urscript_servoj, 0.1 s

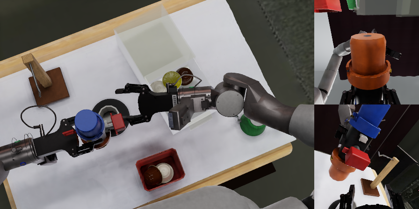R joints 18 46 -59 -85 4 -35 12, 381 -18 189, 34 93 -13, 83 -23 51, 62. L joints -60 46 110 -71 99 48 63, 337 67 233, -8 -100 1, 100 -8 1, 48. Camera 97 9 1214, 24 -10 -97, -39 -92 0
servoj([0.3094, 0.8051, -1.0212, -1.4918, 0.0745, -0.6115, 0.2117]) # right
rq_move(31) # right
servoj([-1.0434, 0.8057, 1.9269, -1.2343, 1.7331, 0.8386, 1.1009]) # left
rq_move(81) # left

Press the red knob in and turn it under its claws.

servoj([0.3012, 0.8097, -1.0083, -1.4727, -0.0983, -0.7106, 0.1220]) # right
rq_move(51) # right
servoj([-1.0434, 0.8057, 1.9269, -1.2334, 1.7311, 0.8386, 1.1043]) # left
rq_move(133) # left
